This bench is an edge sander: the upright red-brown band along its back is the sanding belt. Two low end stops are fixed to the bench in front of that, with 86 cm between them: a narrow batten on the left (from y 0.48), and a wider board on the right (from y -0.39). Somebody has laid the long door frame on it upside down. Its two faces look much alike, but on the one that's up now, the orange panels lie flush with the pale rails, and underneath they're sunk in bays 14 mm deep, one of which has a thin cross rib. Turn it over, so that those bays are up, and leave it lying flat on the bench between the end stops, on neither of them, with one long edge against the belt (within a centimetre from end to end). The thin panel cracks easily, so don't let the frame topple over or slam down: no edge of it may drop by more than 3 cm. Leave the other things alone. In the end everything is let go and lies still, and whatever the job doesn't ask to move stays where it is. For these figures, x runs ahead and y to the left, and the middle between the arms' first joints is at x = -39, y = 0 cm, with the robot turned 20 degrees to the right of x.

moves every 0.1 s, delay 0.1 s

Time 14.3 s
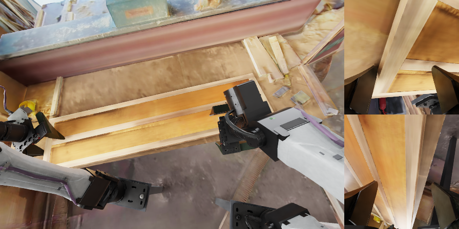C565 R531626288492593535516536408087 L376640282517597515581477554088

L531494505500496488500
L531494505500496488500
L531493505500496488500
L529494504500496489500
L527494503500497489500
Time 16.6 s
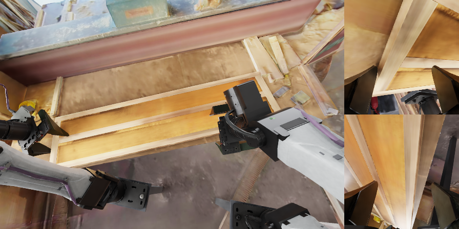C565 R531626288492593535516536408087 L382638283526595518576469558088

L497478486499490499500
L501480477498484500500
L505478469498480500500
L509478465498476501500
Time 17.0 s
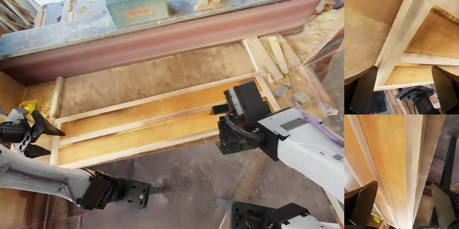C565 R531626288492593535516536408087 L383635281528593522568465565088

L505483464498476504500
R500501501 L494492467497476511500
R500503502 L490498468496476514500
R499506504499500500500 L488503473496478516500
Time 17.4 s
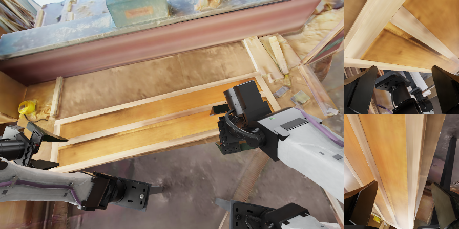C565 R531626288492593535516536408087 L397630271534590529542459581088

R499509505 L482507477496481519500
R499507506 L472508484496488521500
R499506509501500501500 L466511489496492522500
R499508510500500501500 L462514493496494522500
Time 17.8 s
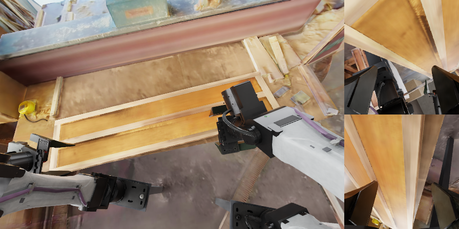C565 R531628289492594533516533407087 L406630266531589532523460589088

R499508509 L461513492497496522500
R499506509 L459512493497497522500
R499503510 L457512493497498523500
R500503510 L459513492496498523500
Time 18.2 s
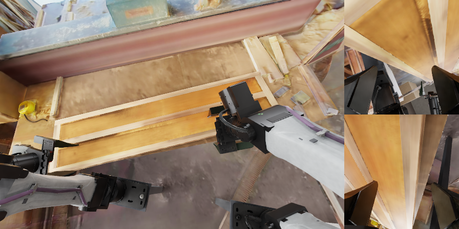C565 R530631290492595531516531406087 L408632266530589534517460590088

R500503509 L459512492496498522500
R501504509501500500500 L458512492496499523500
R501505508 L457512493496500523500
R501504508 L457512493496500522500
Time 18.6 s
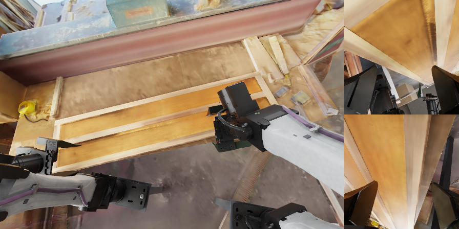C565 R529633291492595531516531407087 L409635266528590534514461591088

R501501508 L456509492497501522500
R501498508 L456507492497502522500
R502498507 L458507492496502522500
R502498507 L459506491496503521500
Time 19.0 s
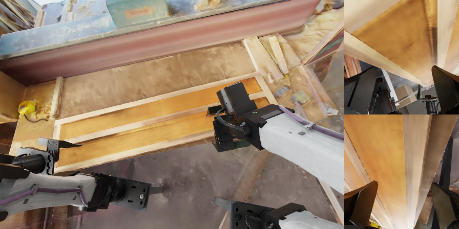C565 R529634291492595530516531406087 L409636267527590535513461591088

R502498506 L459506491496502521500
R501498505 L458505491496502521500
R500498504 L460505491496503520500
R499498504 L464504491496503518500
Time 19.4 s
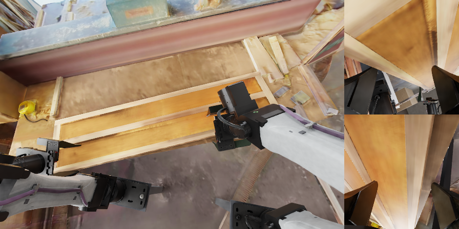C565 R530634292492595531516532407087 L407637267523591535514461591088

R500498503 L469503493496503515500
R500498503 L475502495497502512500
R500498502 L483502498498501508500
R499498502 L491502499499501504500
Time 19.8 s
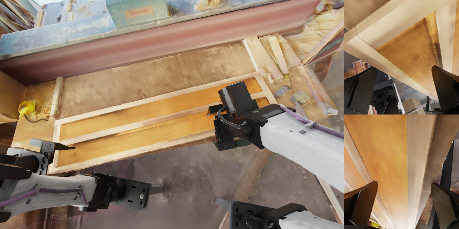C565 R530634292492595531516532407087 L400637265513594532520466592088

R499498502 L496501500
hold
hold
L502500501
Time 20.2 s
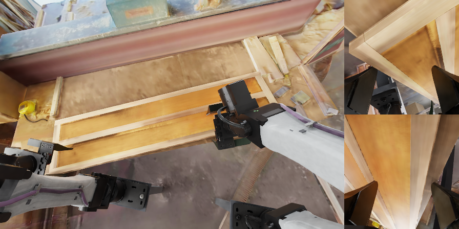C565 R530634293492594532516533407087 L398638264510595531522468592088

L502500501
L502500501
L502500501
L502500501
L502500501
L502500501
L502500501
R500501501 L501500505
R499502503 L500500509
R499502506 L499501513
R499501508 L498502517
R498501511 L497503519501498498500
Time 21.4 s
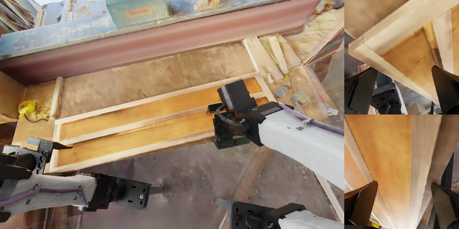C565 R529634294492595531516532407087 L397637266510595530523469592088

R498501513 L496502523502497499500
R498502516 L495502525503496499500
R498502517 L494502527504496499500
R498502521 L494503528504495499500
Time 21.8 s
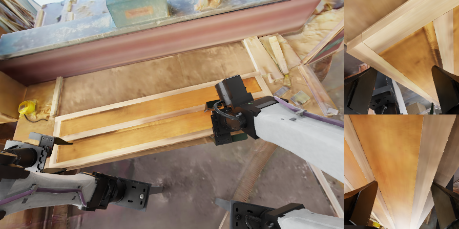C565 R528634297491595530517531406087 L396637270510596528523471593088

R499501525 L493503529504494499500
R499501529503501499500 L493502530504494499500
R500500500500500500500 L500500500500500500500
R500500500 L500500500500500500500
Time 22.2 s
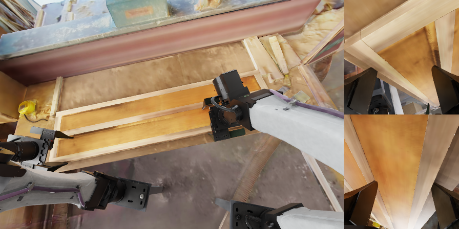C565 R527635300490596528518529406087 L395638275510596527521471593088

R502500495
R502500495
R502500495
R501499498 L501500504
R501499502 L500501507
R500498506 L498501511500499500500
R499497510502501500500 L497501514
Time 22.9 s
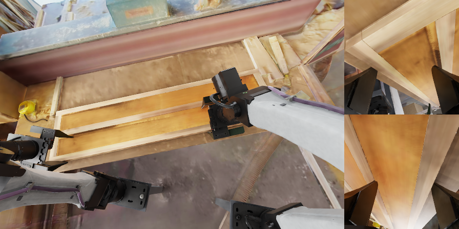C565 R526635301490596527519529406087 L395638275510596527522471593088

R498496515 L495501517501497500500
R498496518 L494502520501496500500
R498496522503501500500 L493503522502495500500
R498495526505501500500 L493503524502495500500
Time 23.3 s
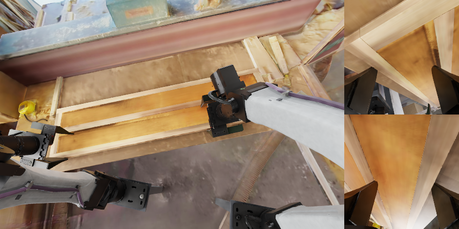C565 R526635303490596526519527406087 L395637279510596526521472594088

R498495529505502501500 L492503526502495499500
R498494531506502501500 L491503528502495500500
R497494534507502501500 L490503531503495500500
R497494535507502500500 L490502532503495500500
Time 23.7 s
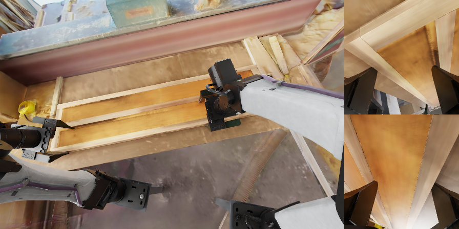C565 R525635308490596526519527406087 L394637284510596526519473594088

R497494537507502500500 L489502533503494500500
R497494539507502500500 L489502534504494501500
R498495539507503500500 L490502535504494501500
R499495538507503500500 L489503535503494500500
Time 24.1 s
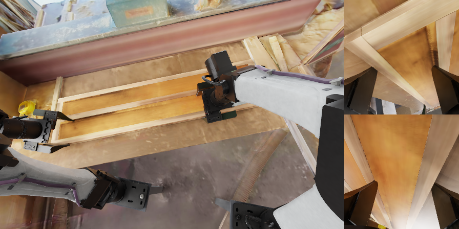C565 R523635316489596527519529406087 L392637292509596527517472595088

R499495538507503500500 L488502536503494500500
R499495538507503500500 L488503536503494500500
R500495538507503499500 L490502535503494501500
R500496538507503499500 L490503534503494501500
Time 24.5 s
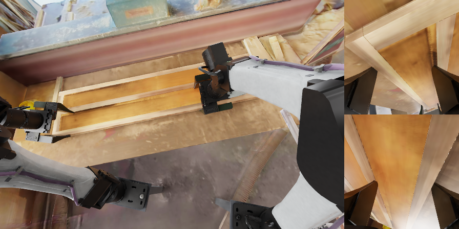C565 R521634324489595529519531407087 L390637301508596528514471595088

R501496537507503499500 L490503534503494501500
R501496536506503499500 L489503533503494501500
R501497534506503499500 L489504532503494501500
R502497533506503499500 L489504531503495501500
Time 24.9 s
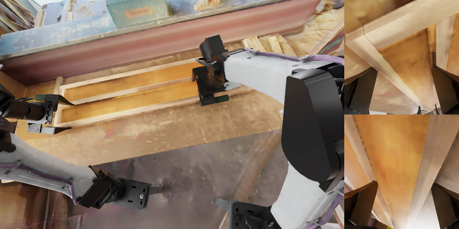C565 R519634333488594532519534408087 L388637309507595529511470595088

R504498525505503498500 L491504524502496501500
R504498523505503498500 L492504522502496501500
R505498521504503498500 L493504520502496500500
R505498521504504498500 L493505518502496500500
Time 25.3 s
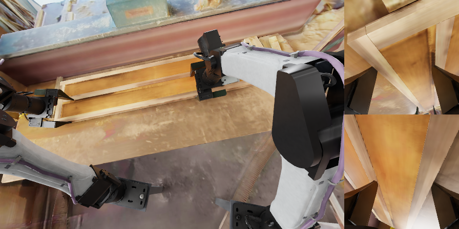C565 R518634338488594533519535408087 L387637315506595530509470595088

R505499521504504498500 L494505517501497500500
R506499519504504498500 L495505516501497500500
R506499519504504498500 L495505516
R506499519505504498500 L496506515
